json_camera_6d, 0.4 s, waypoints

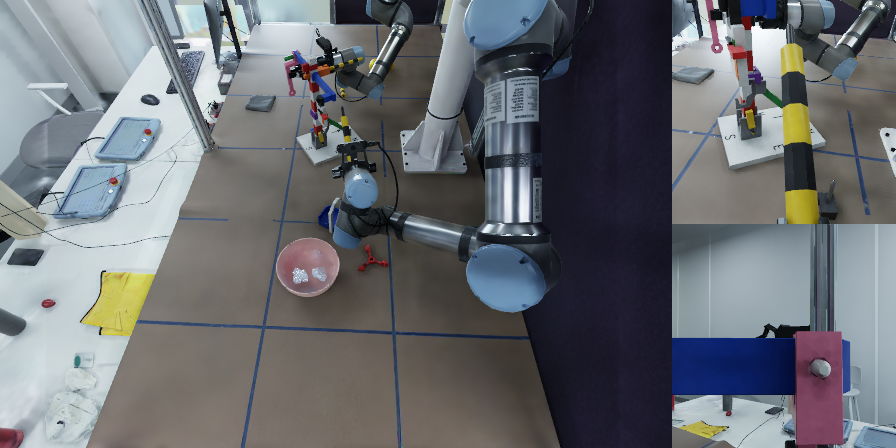R -180 -598 1329, -89 37 -26, -45 -73 51, 18. L 52 -189 1070, -4 -37 93, 99 -16 -3, 22. Camera 1016, -2 -58 -82
{"right": {"position": [-0.180, -0.598, 1.329], "rotation": [0.000, -0.577, -0.817, -0.454, -0.728, 0.514], "gripper": 0.018}, "left": {"position": [0.052, -0.189, 1.070], "rotation": [-0.156, -0.915, -0.371, 0.987, -0.158, -0.026], "gripper": 0.022}}

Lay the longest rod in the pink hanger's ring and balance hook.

{"right": {"position": [-0.180, -0.598, 1.329], "rotation": [-0.001, -0.576, -0.818, -0.454, -0.728, 0.513], "gripper": 0.018}, "left": {"position": [-0.022, -0.226, 0.992], "rotation": [-0.157, -0.887, -0.434, 0.985, -0.174, 0.001], "gripper": 0.000}}
